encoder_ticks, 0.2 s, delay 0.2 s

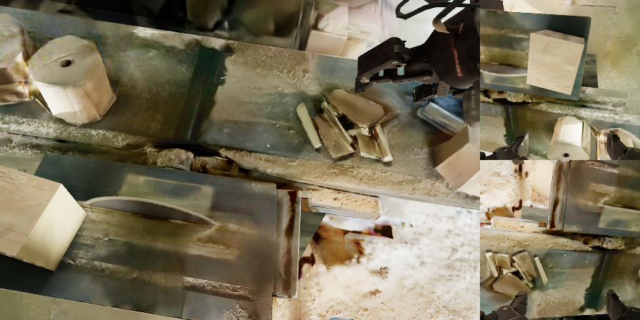R joints 72 -123 110 -96 -75 -7, 375 -256 407, 38 16 -91, 9 97 20, 88. L joints 93 -120 116 -109 -104 10, 367 439 376, 41 -22 -89, 19 97 -16, 88. Camera 77 -4 760, 49 -9 -87, -10 -99 5
2872,651,3298,960,1198,1969,88,3111,681,3362,812,864,2161,88

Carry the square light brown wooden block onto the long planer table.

2931,668,3302,948,1202,2051,88,3146,702,3364,819,820,2212,88
